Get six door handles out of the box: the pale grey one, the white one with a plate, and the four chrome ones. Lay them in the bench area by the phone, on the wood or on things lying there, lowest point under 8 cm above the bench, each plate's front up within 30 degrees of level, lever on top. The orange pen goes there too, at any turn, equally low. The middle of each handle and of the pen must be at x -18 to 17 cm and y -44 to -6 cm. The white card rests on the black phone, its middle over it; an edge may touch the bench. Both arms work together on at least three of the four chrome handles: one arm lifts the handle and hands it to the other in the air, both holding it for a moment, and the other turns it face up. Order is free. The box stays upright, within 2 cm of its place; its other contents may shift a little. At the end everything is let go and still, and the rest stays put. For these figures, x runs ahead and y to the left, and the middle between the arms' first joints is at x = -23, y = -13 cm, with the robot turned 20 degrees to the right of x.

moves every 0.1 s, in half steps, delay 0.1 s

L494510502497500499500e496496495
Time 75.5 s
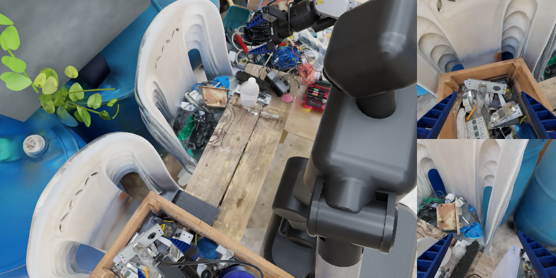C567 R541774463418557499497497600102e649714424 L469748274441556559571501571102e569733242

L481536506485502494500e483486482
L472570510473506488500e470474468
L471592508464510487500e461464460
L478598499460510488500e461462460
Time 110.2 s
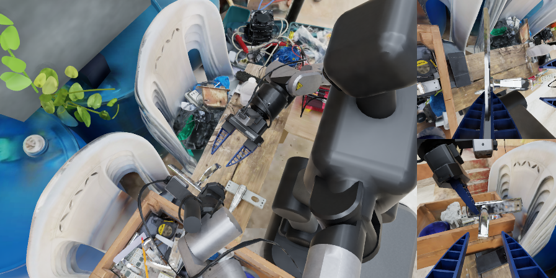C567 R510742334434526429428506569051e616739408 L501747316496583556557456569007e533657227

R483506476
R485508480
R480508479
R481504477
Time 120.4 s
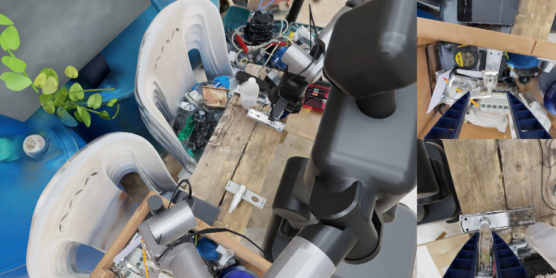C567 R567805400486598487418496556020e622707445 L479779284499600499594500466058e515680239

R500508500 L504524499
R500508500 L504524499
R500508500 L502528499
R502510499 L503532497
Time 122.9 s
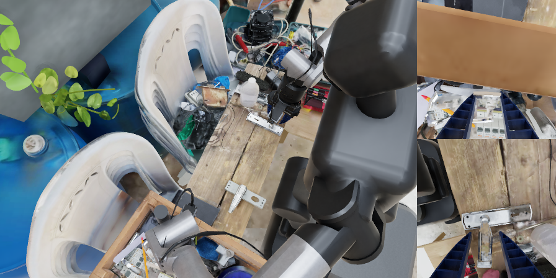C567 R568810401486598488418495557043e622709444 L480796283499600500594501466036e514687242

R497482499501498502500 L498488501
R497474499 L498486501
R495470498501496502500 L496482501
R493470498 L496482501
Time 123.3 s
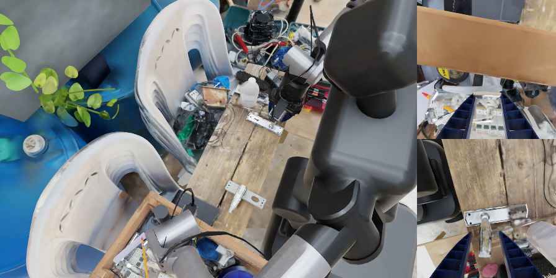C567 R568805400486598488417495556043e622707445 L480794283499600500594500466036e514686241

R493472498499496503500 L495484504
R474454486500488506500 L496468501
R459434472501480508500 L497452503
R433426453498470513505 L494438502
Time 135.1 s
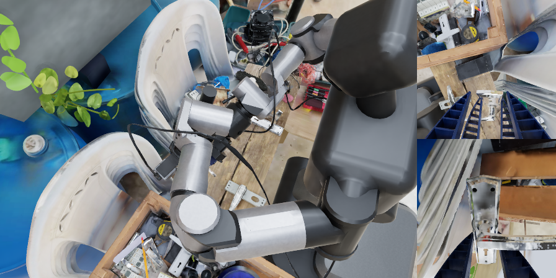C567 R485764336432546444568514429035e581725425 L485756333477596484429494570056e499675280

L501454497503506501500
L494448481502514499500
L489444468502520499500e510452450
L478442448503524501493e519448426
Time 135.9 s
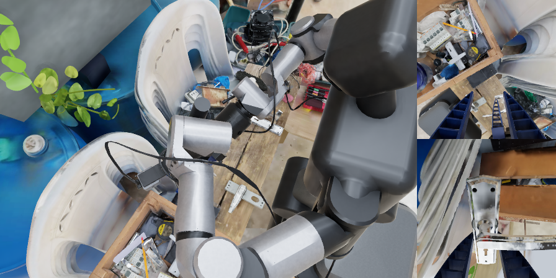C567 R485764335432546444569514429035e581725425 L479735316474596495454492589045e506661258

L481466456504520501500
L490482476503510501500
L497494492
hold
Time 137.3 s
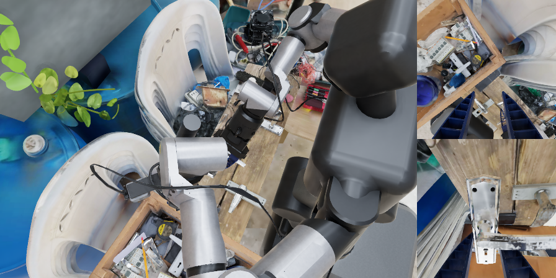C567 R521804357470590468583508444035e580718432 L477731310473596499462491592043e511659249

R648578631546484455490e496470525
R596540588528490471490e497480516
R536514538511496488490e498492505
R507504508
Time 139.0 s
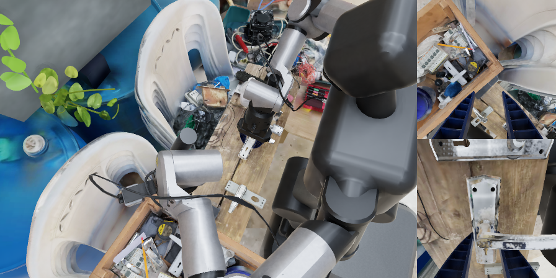C567 R541815375493599487587500451035e579713435 L469741309467594505470485594043e513664244

L469594453502520512500e522536461
L479600444498524511500e528536459
L494600439496528512500e531532460
L510598435495534510500e536526458
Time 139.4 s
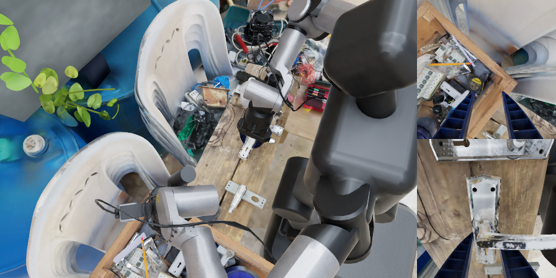C567 R541815375493599487587500451035e579713435 L463760299459590512490483598043e518670237

L530596435492540509500e540518461
L548590435492540507500e538514464
L568586439491542503500e538508468
L579574446492542501500e535502473
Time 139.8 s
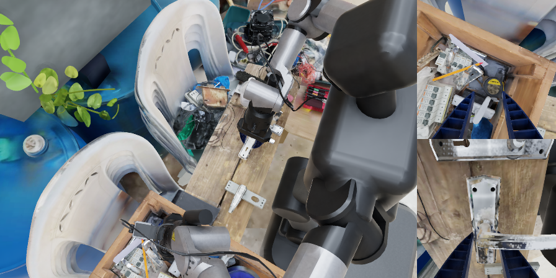C567 R541815375493599487587500451035e579713435 L471777288458588521523488597043e525673229

L588564453493542498500e532498476
L588554459494538496500e528496482
L580540468496530495500e523494486
L562528477496522495500e516494490
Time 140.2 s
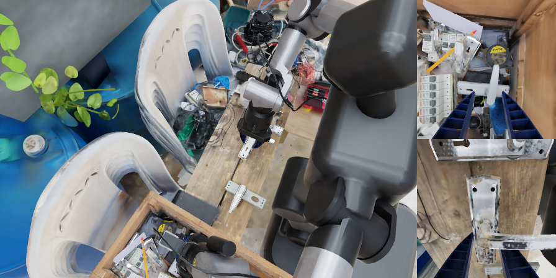C567 R541815375493599487587500451035e579713435 L487787281466589529548491587043e531673225

L539516485499514496500e509496495
L514506493e504498499
L504504494
hold
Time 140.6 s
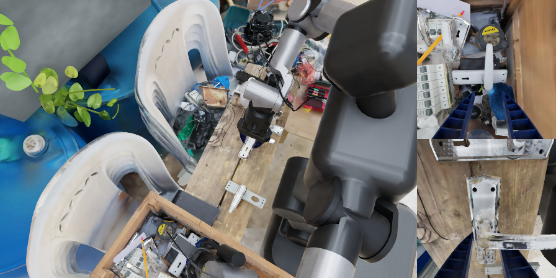C567 R541815375493599487587500451035e579714435 L492789279469590531554490584043e532673225

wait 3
R500504500 L498512501
R500506500 L495524504
R500506500 L496522506501500502500
R502508499 L494522506
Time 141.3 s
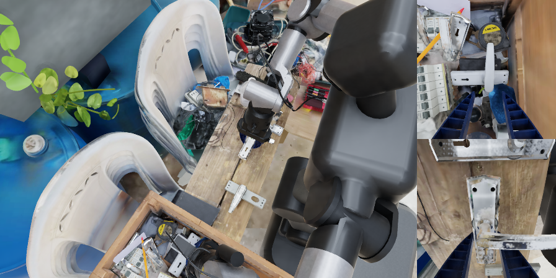C567 R541815375493599487587500451035e579714435 L491792280468590531554490584043e531676225

R502512499 L492524507503502501500
R502512499 L491526510
R502510499 L494520506501502502500
R502510499 L496522508
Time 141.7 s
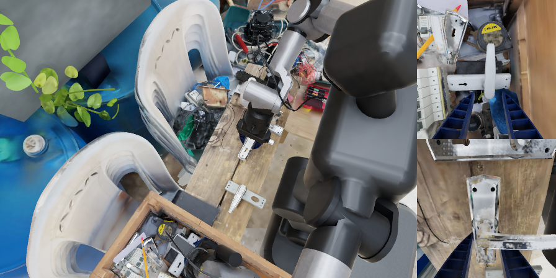C567 R541817375493599487587500451035e579715434 L490797281468589532555490583043e531681225

R504512499 L492524507501500504500
R504512499 L491526510
R504510499 L496520506
R502512499 L492518507
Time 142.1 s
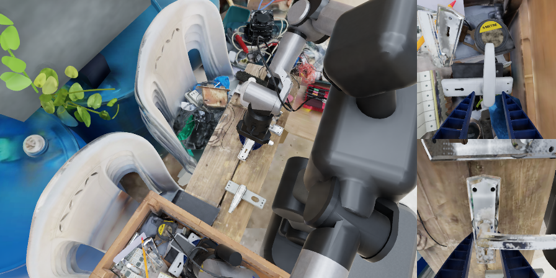C567 R541819375493599487587500451035e579716434 L489802282467588533555490583043e530686226

R502516499 L490522508
R503512501 L494516508
R504510501 L496512506
R502512499503500501490 L493512504
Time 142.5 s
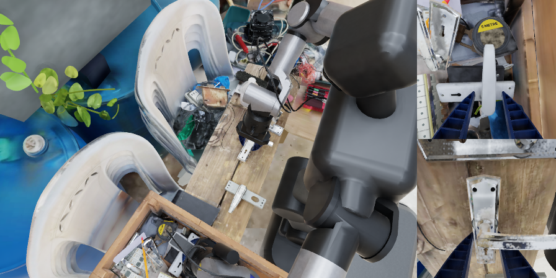C567 R541821375493599487587500451035e579717433 L487805283466588532555491583043e530689227

R504508499502500499517 L496508506502500499460
R504504499500500500517 L499502504502502499460
R503502501500500500515 L500500500500502500472
L500500500500500500482
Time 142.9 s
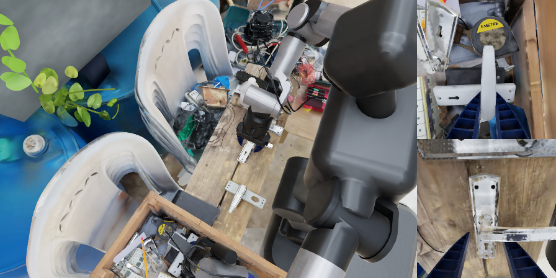C567 R541822375492599488587501451051e579717432 L487806284467588533555490583019e529690228

L500500500500500500482
L498500501500500500482
hold
R505486502 L500488500
R504470505 L500476500
R501448504 L498458501
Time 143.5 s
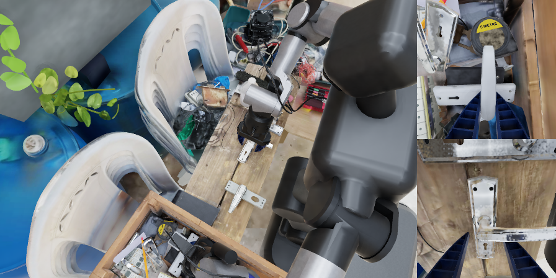C567 R542820376493599488587500451051e580715434 L487804284467588533555490583019e529688227

R499434503 L496446501
R497418503 L494430502
R498408505 L494420502
R497404516493500504500 L493406504
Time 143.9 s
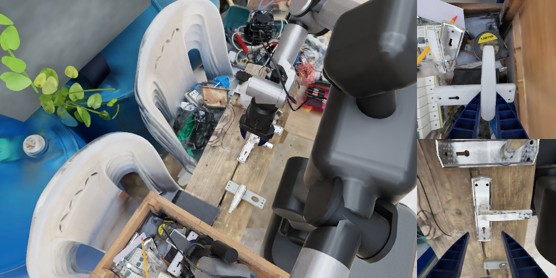C567 R543805377494599488587500451051e581708440 L487791284467589533555490583019e530677226

R502404525489502506500 L494400506
R507408544486506509500 L490392508
R509412552481506513500 L490390508
R514424565480508511500 L489390510
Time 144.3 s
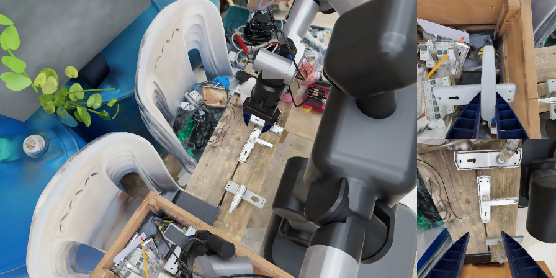C567 R545786384488597477586499449051e591692450 L487771285468589533555490583019e535661226

R516430566480508509500 L487394513
R513442561482508510500 L489408510
R510452554486508509500 L490422508
R508474531493504504500 L493456504
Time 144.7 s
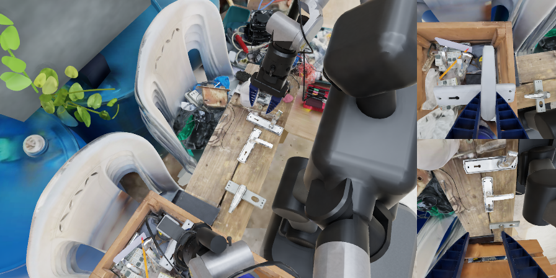C567 R548774394481591464584496445051e606676455 L486753286468589533555489583019e541649226

R501492515 L495484504
hold
L499498503
L499498503
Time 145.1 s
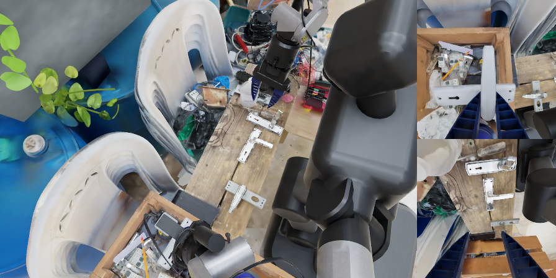C567 R548773396480591464583497445051e609672456 L485751286467589533555490583019e543647226

L499498503
L499498503
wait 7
L504502511496506501490
L508504523492514503490
L508502525494514502490
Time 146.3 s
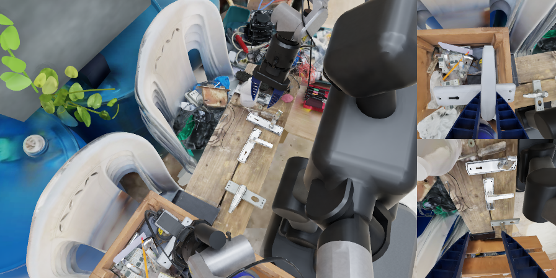C567 R548773396480591464583497445051e609672456 L486751289468589532559493580019e541649226

L508502523494514500490
L508504525492516501490
L508504531492518501490
L507504527492516503490
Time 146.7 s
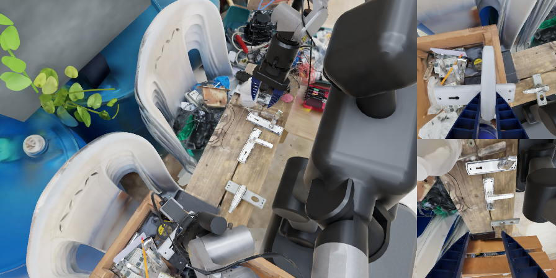C567 R548773396480591464583497445051e609672456 L488752293471591530568497574019e538653226

L507504527492516503490
L509506526492516501490
L510504528492518501490
L510504528492518503490
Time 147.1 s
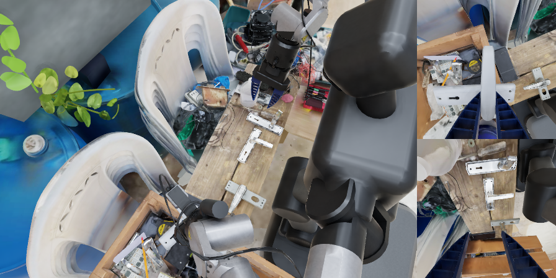C567 R548773396480591464583497445051e609672456 L490753298474593527576502565019e533658227

L505502521494512502490
L506502519494512500490
L508504523494514500490
L510506528494516502490
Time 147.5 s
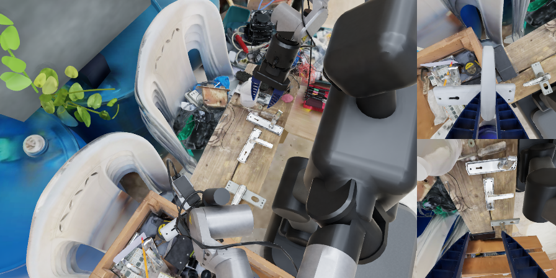C567 R548773396480591464583497445051e609672456 L492754303476594525582505557019e528663229

L512506528492516503490
L510504522494512500490
L510504522496512499490
L512504521494514500490
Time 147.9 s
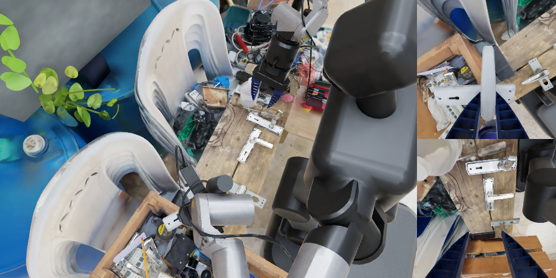C567 R548773396480591464583497445051e609672456 L494755307478595523587508549019e523669232

L515506525494514502490
L517508524494514502490
L519508523494514500490
L512506515496510499490
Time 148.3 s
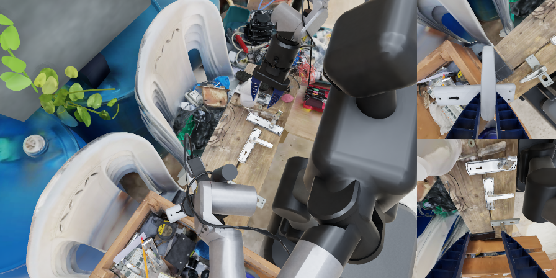C567 R548773396480591464583497445051e609672456 L497757312479596521591511540019e519673235

L512506515496510499490
L516508516494512500490
L518508521496514499490
L520510521496512499490
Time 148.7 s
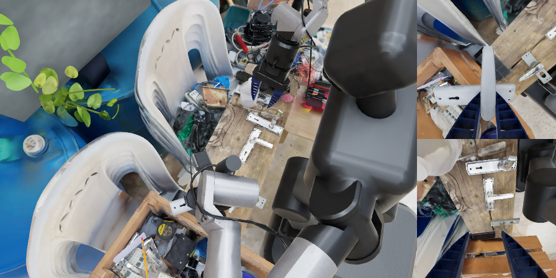C567 R548773396480591464583497445051e609672456 L500758316481596519594512531019e515677239

L520510521494512500490
L520508521493512498490
L517510519496512499490
L517512518496512499490
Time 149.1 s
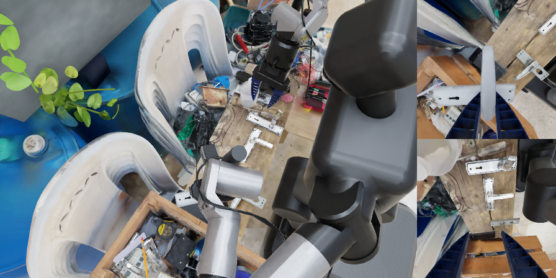C567 R548773396480591464583497445051e609672456 L503759320483597517596513523019e511682245

L518514517495514498490
L517512519496514499490
L517514519494512500490
L517514519494512500490
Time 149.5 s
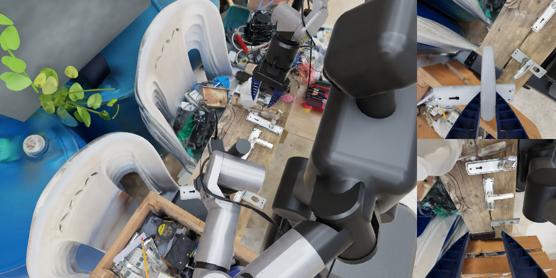C567 R548773396480591464583497445051e609672456 L507762324485598515598513513019e508685250

L510508511497508499490
L510510509497508499490
L513516514496508499490
L517518518495512498490
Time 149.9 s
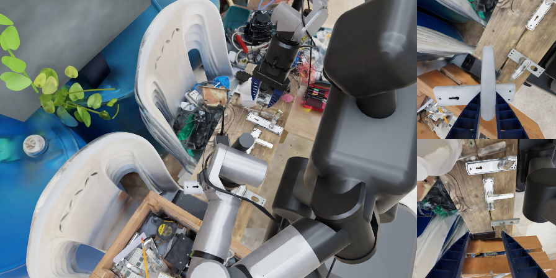C567 R548773396480591464583497445051e609672456 L510764327487598514599512506019e506688255

L517518518495512498490
L516518516496512499490
L517520518496512499490
L510516511496508499490
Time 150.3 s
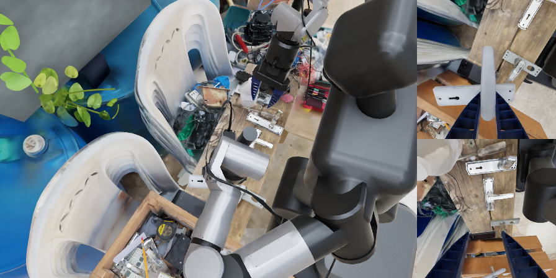C567 R548773396480591464583497445051e609672456 L513768331489599512599511497019e504692261

L510516511497508499490
L511518513497510499490
L516520516495512498490
L516520516495512498490
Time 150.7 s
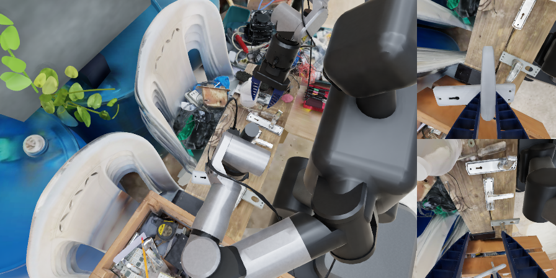C567 R548773396480591464583497445051e609672456 L516771334491599510599510490019e503695265

L513522514496512499490
L513522514496510499490
L513520513496510499490
L511520513497510499490
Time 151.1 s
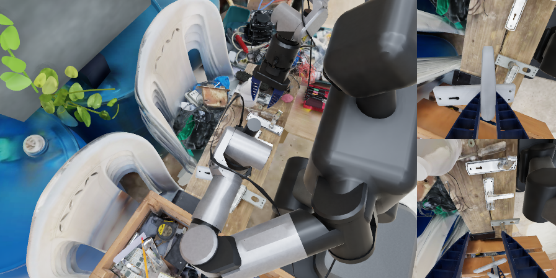C567 R548773396480591464583497445051e609672456 L519775337492599509598509482019e503698271

L510522511497510499490
L513524513497508499490
L515524512495508498490
L515524514495510498490
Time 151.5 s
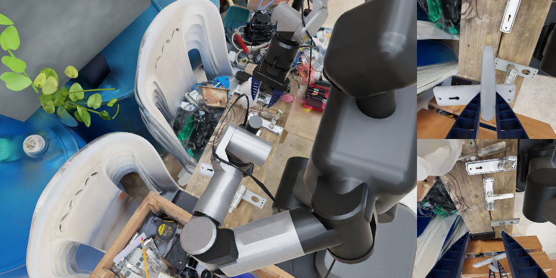C567 R548773396480591464583497445051e609672456 L521779340494600507597508476019e503700275

L513524514497510499490
L511524513497510499490
L506516506
L506518506497504499490
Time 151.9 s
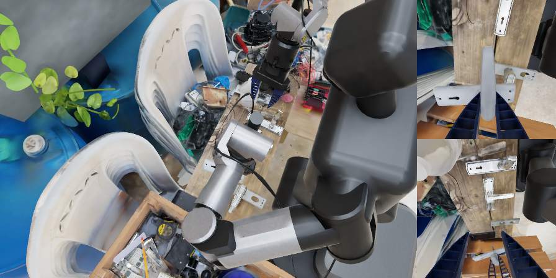C567 R548773396480591464583497445051e609672456 L523783343495600505595506470019e504703280

L507524508497506499490
L512528511497506499490
L511528509497506499490
L511528509497506499490
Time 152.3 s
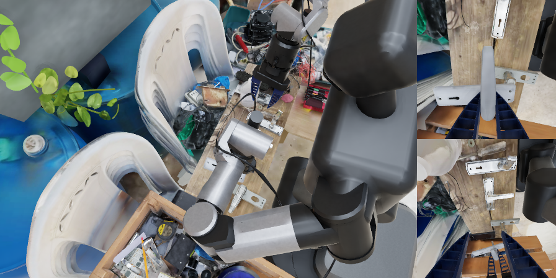C567 R548773396480591464583497445051e609672456 L525787345496600504594505465019e504705283

L510528509497506499490
L511528509497506499490
L509524508497506499490
L509526508
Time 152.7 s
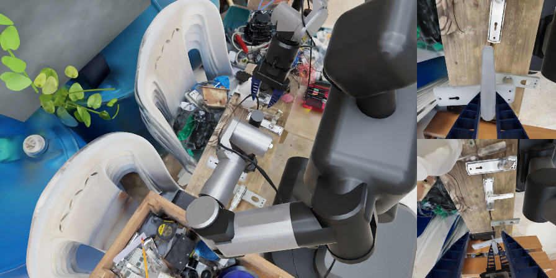C567 R548773396480591464583497445051e609672456 L526792347497600503592504461019e506708287

L509528508499504498490
L511530507499506498490
L508528506497506499490
L508526506
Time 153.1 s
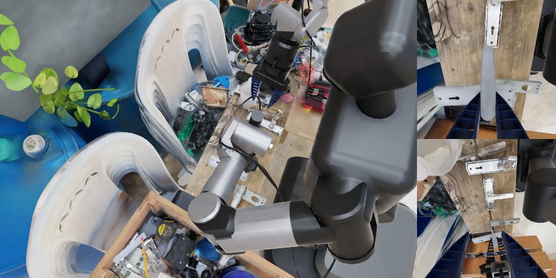C567 R548773396480591464583497445051e609672456 L528797349498600503591503458019e507710289

L506524506497504499490
L508524504
L508520504
L507518502500504500490
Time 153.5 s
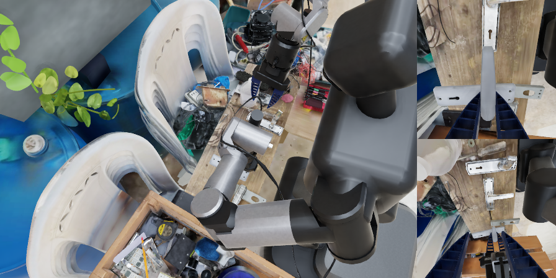C567 R548773396480591464583497445051e609672456 L529801351498600502590502456019e508712292

L503512501
L504512501
L505514502
L505514502497502499490
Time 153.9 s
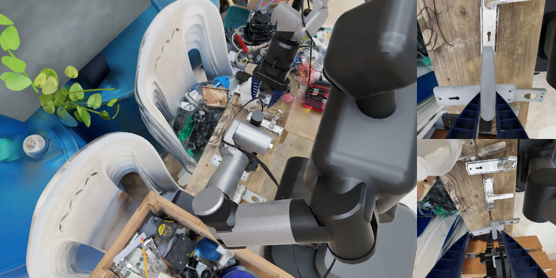C567 R548773396480591464583497445051e609672456 L530803352498600502589503455019e509713293

L503514501
L504512501
L504512501499502498490
L504512501
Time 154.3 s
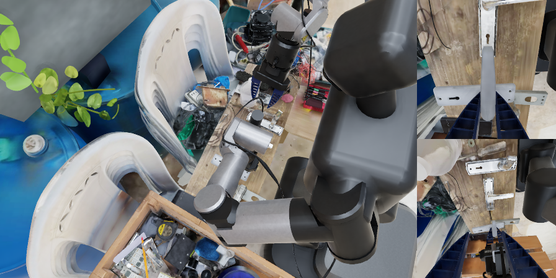C567 R548773396480591464583497445051e609672456 L530805352499600501589502454019e510714294

L504512501500502500490
L504512501
L504512501497502499490
L504510501
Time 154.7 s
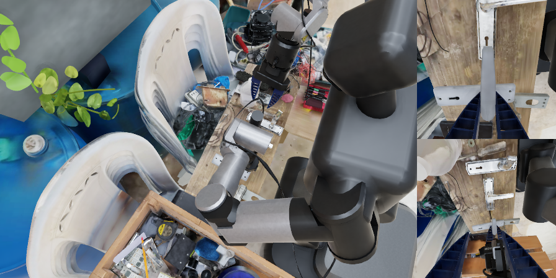C567 R548773396480591464583497445051e609672456 L530807353499600501588501453019e511715295

L504510501500502500490
L504512501
L504512499
L502508499
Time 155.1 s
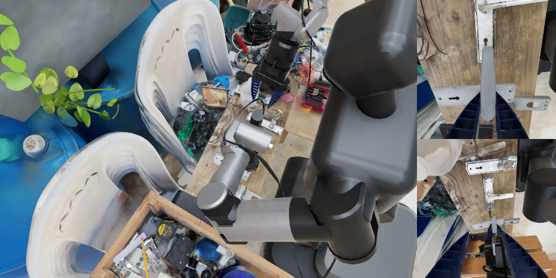C567 R548773396480591464583497445051e609672456 L531809354499600501588501452019e512716296

L501504497
hold
hold
hold
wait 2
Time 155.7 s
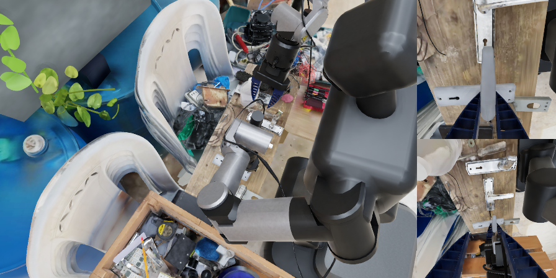C567 R548773396480591464583497445051e609672456 L531809353499600501588501452019e512716296

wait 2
L500506500499502498490
L500514500
L501522497
L503524497
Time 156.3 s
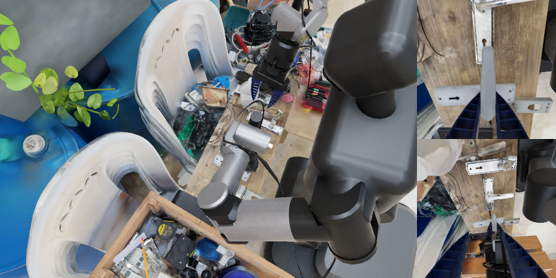C567 R548773396480591464583497445051e609672456 L531812353500600501587501451019e513717296

L503526497497500499490
L503526497
L504522499
L501518497
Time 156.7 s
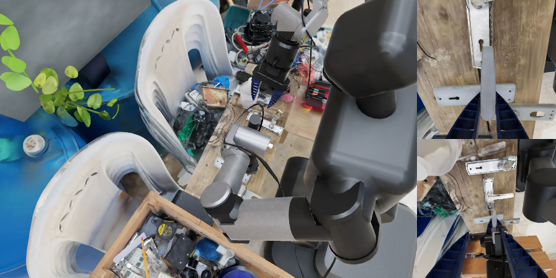C567 R548773396480591464583497445051e609672456 L532817353500600500587500451019e514719297

L500510500500502500520
L500504500498502501520
L500502500498500501517
hold
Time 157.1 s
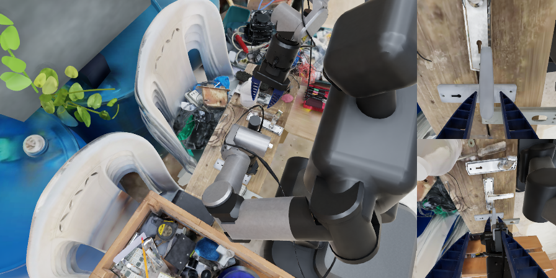C567 R548773396480591464583497445051e609672456 L532818353500600500587500451038e515720297

hold
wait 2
L499482498
L499466498
L496444501
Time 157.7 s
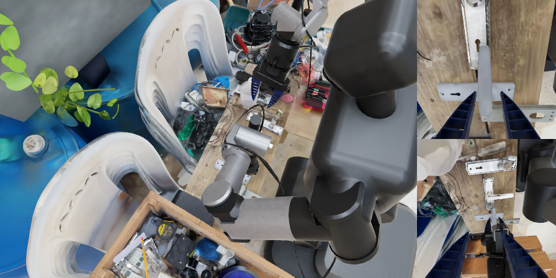C567 R548773396480591464583497445051e609672456 L532815352500600499587499451038e513718297

L494432500
L482422491503492503500
L471420478504486505500
L457420462503480508508
